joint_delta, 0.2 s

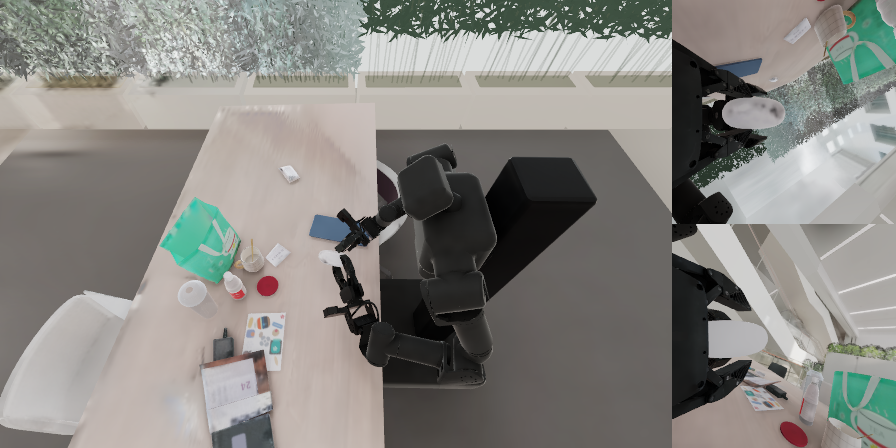R joints 26 -30 20 -118 -83 8 34, 331 -17 213, 61 74 29, 42 0 -91, 92. L joints 23 16 -4 -119 67 48 -39, 296 -17 197, 38 -91 18, -42 0 91, 59. Camera 280 528 1220, 3 -57 -82, -100 -5 0

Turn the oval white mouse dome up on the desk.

R541470475497492490536512 L500500500500500500500460
